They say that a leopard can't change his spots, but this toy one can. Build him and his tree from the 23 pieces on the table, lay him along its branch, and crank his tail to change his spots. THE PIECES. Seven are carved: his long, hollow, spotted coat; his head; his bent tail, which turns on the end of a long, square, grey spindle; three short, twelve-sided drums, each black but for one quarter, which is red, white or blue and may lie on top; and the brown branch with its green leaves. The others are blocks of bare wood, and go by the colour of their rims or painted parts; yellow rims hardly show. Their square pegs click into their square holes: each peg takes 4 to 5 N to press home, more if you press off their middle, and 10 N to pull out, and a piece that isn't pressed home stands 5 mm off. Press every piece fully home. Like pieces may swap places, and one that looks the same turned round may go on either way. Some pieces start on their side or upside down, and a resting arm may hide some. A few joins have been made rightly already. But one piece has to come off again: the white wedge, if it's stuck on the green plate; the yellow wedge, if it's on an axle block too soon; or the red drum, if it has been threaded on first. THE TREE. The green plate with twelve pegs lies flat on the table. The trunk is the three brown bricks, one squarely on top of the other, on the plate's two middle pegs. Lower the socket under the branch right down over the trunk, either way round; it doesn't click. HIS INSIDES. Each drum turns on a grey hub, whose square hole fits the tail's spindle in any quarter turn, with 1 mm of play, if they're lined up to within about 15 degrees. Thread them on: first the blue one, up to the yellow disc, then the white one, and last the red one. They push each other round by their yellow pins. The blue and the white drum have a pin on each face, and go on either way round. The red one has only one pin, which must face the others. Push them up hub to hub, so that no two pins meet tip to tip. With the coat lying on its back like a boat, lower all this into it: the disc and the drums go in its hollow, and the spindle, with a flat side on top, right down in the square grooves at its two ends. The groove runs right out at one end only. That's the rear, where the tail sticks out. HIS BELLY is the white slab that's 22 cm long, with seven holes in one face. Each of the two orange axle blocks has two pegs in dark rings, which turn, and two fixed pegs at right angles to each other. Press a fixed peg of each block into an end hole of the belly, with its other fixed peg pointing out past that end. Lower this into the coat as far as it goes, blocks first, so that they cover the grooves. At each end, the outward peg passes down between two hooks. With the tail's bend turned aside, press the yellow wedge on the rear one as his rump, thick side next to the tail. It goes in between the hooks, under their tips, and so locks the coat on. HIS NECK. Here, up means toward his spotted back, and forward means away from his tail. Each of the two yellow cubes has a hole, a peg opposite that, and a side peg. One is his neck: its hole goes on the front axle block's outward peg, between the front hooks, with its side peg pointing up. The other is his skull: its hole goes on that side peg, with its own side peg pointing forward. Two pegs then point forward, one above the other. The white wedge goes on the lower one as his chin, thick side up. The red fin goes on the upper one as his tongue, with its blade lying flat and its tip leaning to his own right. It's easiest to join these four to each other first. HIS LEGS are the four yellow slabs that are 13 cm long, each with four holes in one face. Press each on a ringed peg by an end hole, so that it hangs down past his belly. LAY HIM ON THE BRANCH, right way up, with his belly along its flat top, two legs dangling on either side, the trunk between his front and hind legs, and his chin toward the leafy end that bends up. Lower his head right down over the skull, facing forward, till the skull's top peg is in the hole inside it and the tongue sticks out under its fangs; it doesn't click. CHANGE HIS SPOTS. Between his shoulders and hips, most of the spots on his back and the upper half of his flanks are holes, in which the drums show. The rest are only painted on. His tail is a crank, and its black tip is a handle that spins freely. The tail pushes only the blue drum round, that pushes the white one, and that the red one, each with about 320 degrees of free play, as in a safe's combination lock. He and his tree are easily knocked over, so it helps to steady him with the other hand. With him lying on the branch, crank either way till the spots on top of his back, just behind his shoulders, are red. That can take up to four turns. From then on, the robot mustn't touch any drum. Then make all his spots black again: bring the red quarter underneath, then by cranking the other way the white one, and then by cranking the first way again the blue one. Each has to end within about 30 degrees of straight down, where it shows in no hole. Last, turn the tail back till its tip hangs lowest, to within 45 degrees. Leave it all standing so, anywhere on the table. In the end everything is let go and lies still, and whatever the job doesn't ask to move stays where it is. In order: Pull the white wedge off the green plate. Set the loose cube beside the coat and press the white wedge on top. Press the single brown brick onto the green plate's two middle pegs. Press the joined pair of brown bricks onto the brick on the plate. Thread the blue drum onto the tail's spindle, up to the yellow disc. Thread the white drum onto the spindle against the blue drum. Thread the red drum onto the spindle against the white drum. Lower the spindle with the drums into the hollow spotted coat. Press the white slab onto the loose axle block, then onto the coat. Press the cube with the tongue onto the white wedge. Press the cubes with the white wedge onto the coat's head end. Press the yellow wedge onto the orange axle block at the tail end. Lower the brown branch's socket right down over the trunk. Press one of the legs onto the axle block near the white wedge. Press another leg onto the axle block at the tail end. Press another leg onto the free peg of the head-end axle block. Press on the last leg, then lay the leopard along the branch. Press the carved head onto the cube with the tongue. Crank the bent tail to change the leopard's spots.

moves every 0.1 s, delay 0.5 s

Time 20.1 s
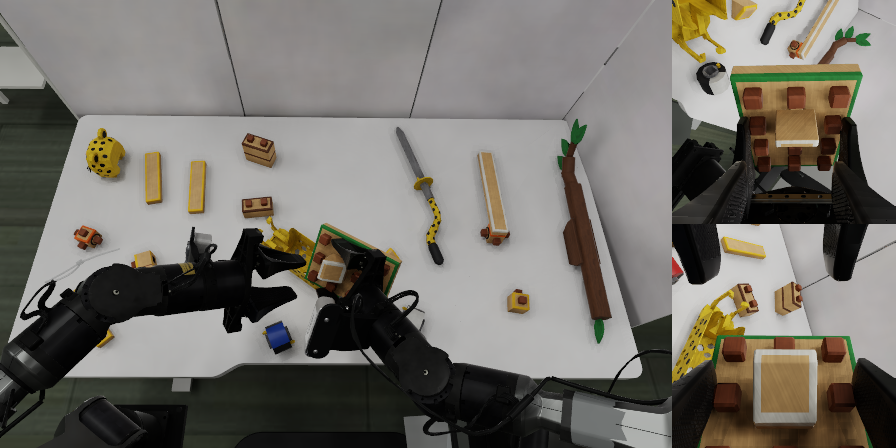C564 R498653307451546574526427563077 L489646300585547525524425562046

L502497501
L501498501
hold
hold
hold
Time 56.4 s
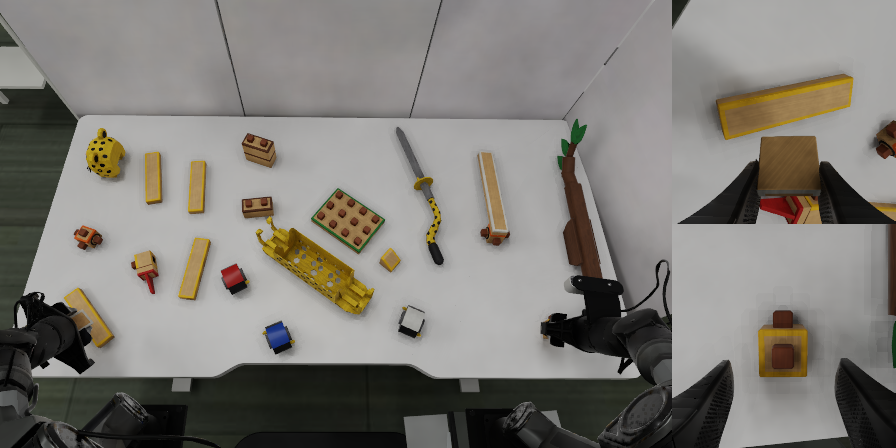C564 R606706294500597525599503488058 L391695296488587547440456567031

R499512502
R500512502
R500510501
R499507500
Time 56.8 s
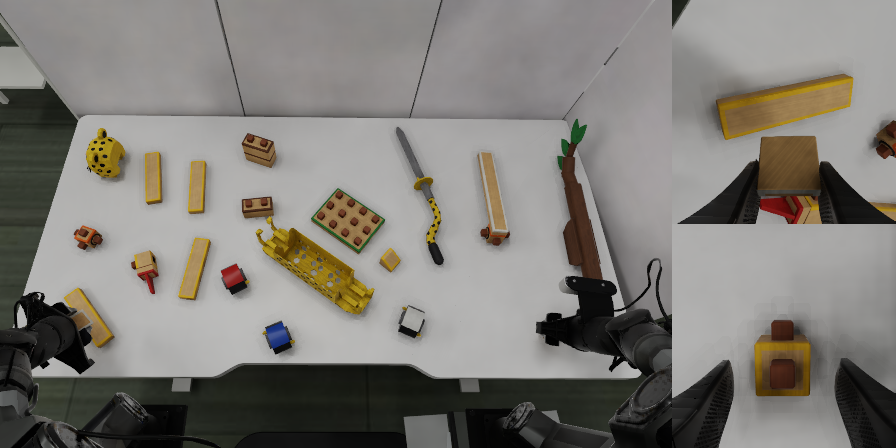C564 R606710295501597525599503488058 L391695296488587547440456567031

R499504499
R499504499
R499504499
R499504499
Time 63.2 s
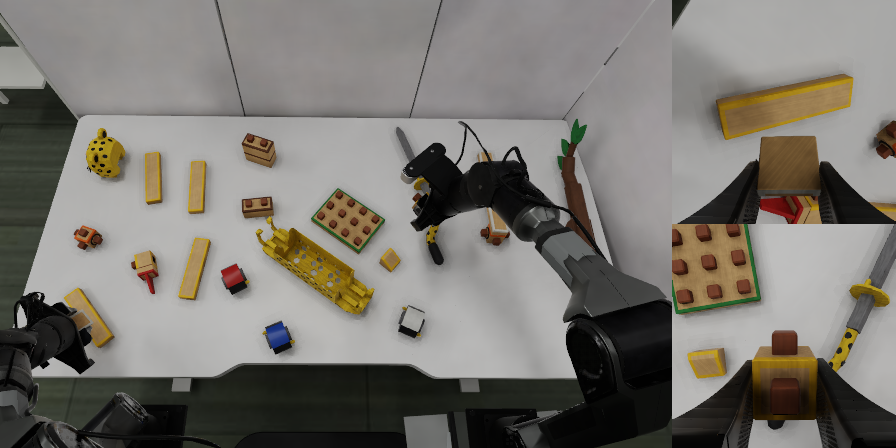C564 R543683346476592530574497567031 L391695296488587547440456567031

R470495496500493499490
R467494494501492500490
R461494493501491500490
R471494494501494500490
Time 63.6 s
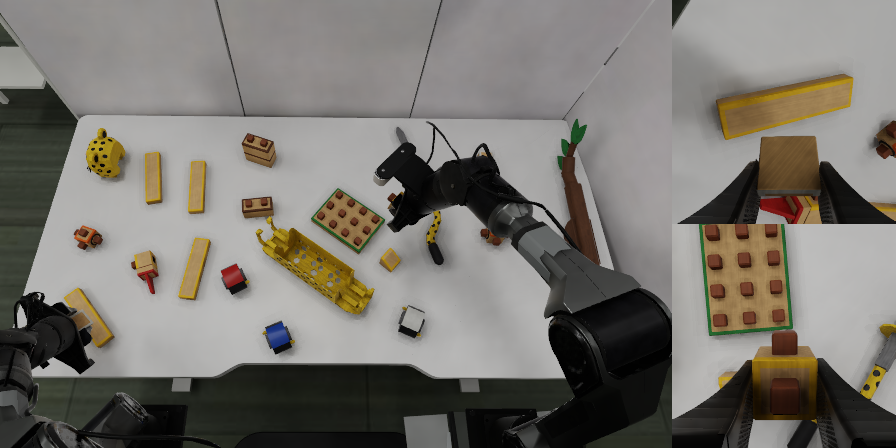C564 R529682346473592527566497575031 L391695296488587547440456567031

R471495492500494500490
R468496490500493500490
R462496488500491500490
R472495490501493500490
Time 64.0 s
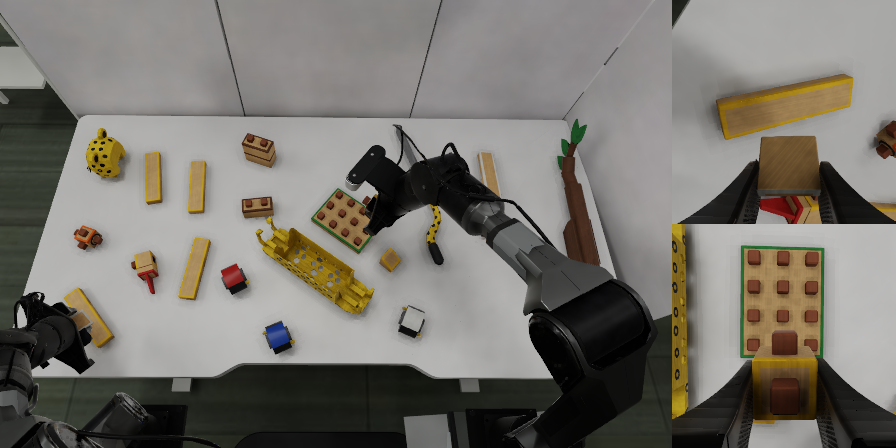C564 R520682345471592525560497580031 L391695296488587547440456567031

R472496488500493499490
R469498486500493499490
R464499484500492499490
R473499487500494499490
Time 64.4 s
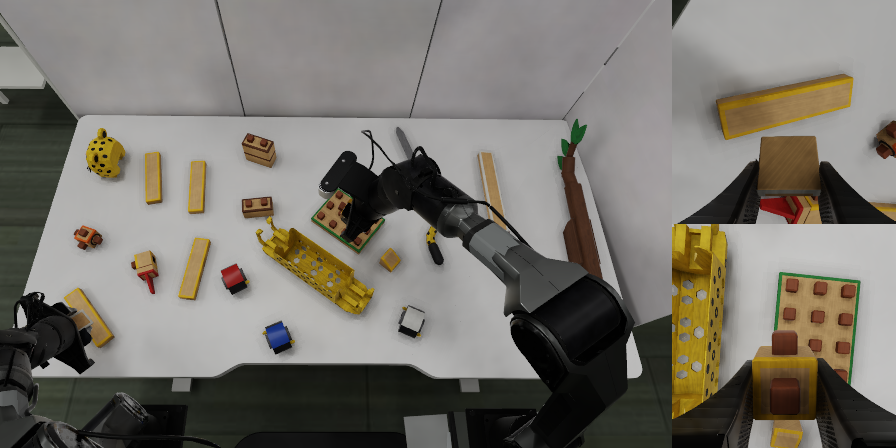C564 R507682342469592522552497586031 L391695296488587547440456567031

R474500485500494499490
R472502483499493499490
R468504480499492499490
R476502484500494499490
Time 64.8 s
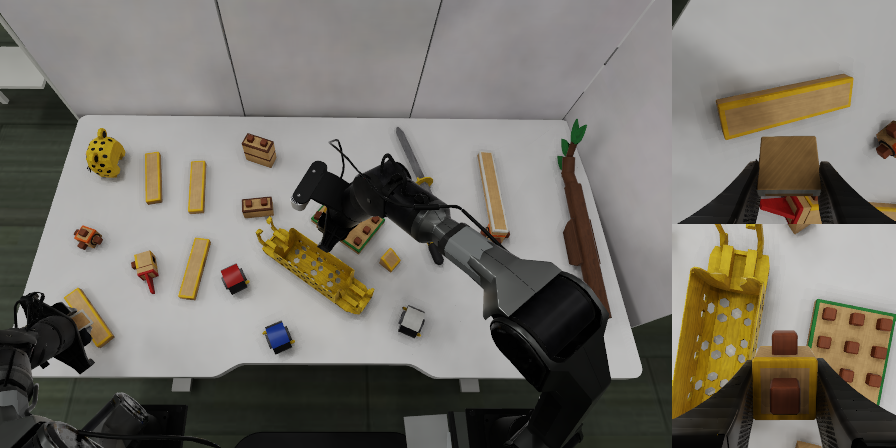C564 R496683337467593518544498590031 L391695296488587547440456567031

R477503482499494499490
R474504480499494498490
R470506477499493498490
R478504482500494498490
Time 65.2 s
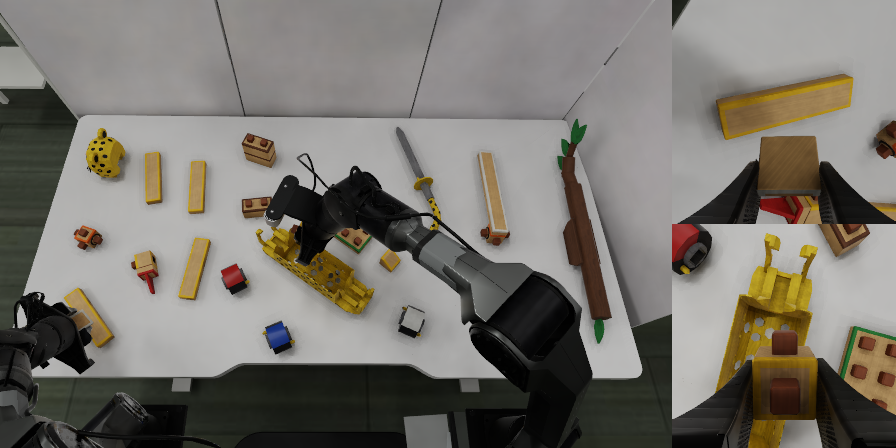C564 R486685332467593515536498593031 L391695296488587547440456567031

R479504480500494498490
R478505478500493498490
R474507475499493498490
R481505480499495499490
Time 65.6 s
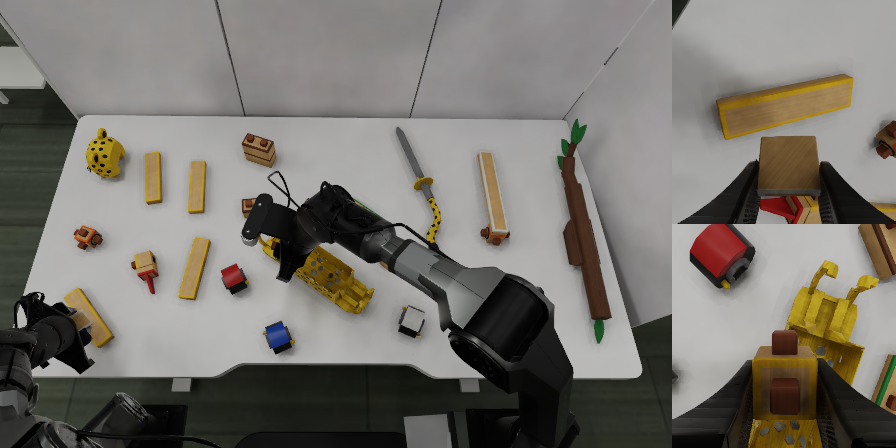C564 R477689325468594510529499596031 L391695296488587547440456567031

R481505478499494498490
R479506475500494498490
R476508471499493498490
R483505478500495499490
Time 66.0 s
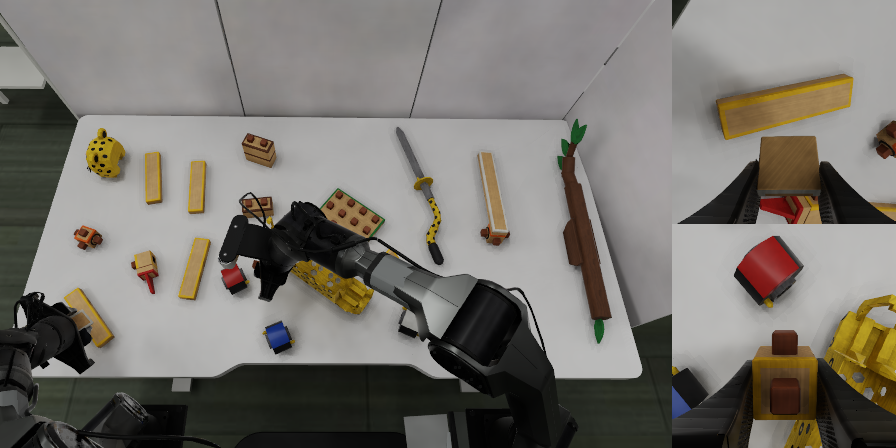C564 R471692319469595507522500597031 L391695296488587547440456567031

R484506477500494498490
R483508475500494498490
R481510473500494498490
R486507479500495498490
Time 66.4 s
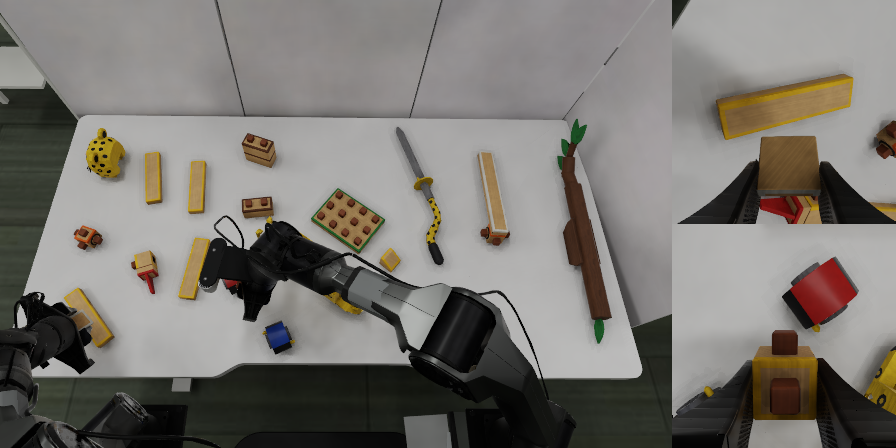C564 R462696310471596503514501599031 L391695296488587547440456567031

R490510485500496499490
R493512490
R494513494501498500490
R494511496
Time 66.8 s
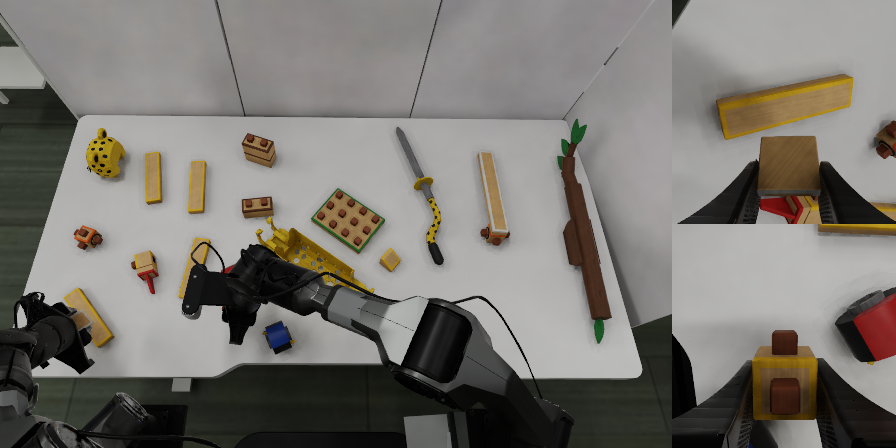C564 R457701301473596500507502600031 L391695296488587547440456567031

R496510498
R497508499
R497506501
R498504502
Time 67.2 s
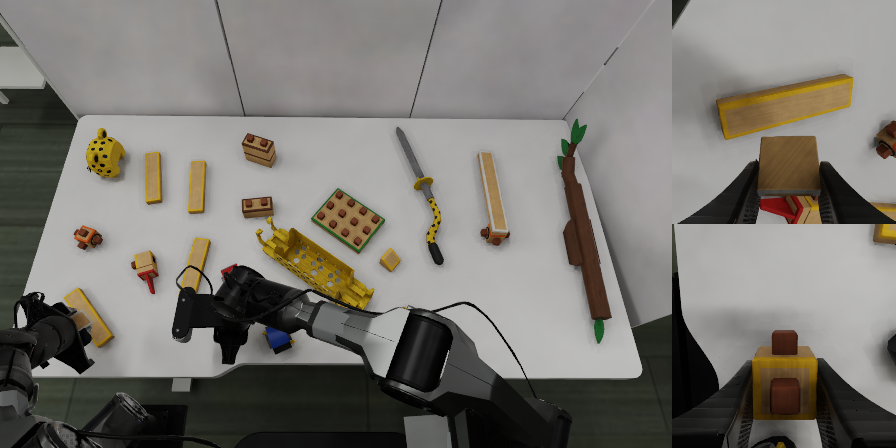C564 R454705295475597498502503600031 L391695296488587547440456567031

R498504502
R498505502
R498505502
R498502501
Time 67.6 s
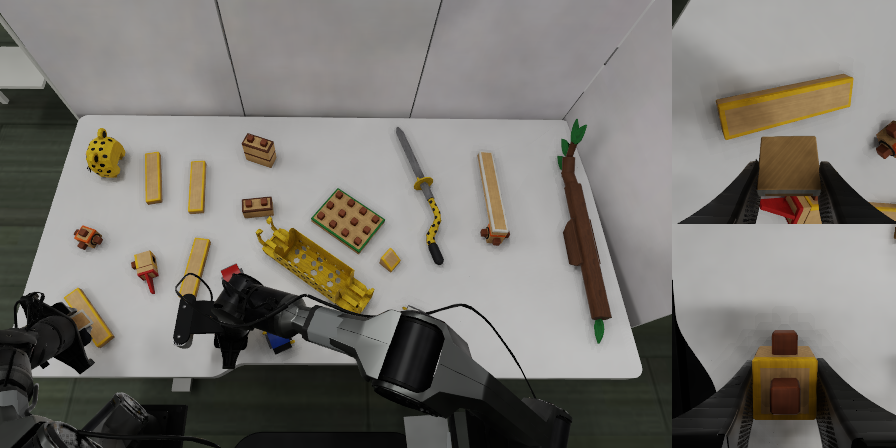C564 R453711294476597498501503600031 L391695296488587547440456567031

R498499501
R498498501
R498498501
R498498501
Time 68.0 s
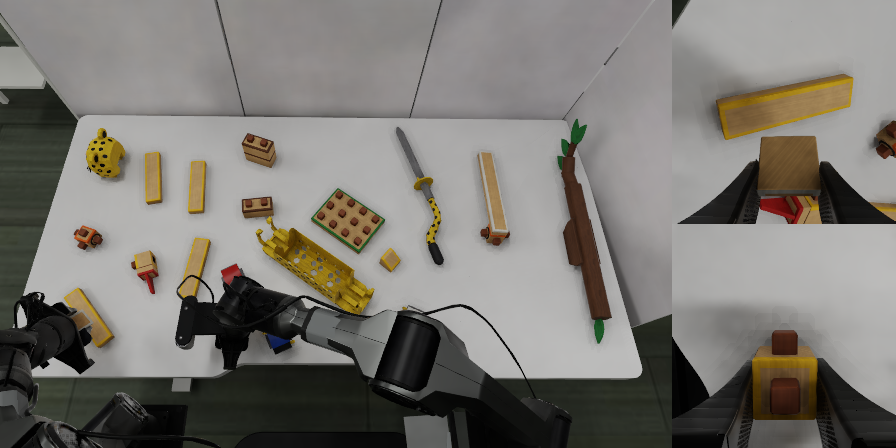C564 R453713294476597498502503600031 L391695296488587547440456567031

R498498501
R498498501
hold
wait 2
R500499500500500500522
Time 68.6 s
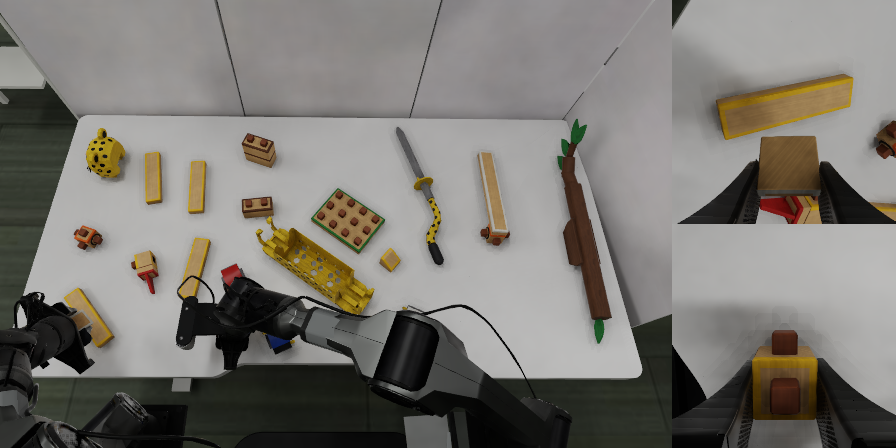C564 R453714294476597498502502600031 L391695296488587547440456567031

R500499500500500500522
R500499500500500500518
hold
hold
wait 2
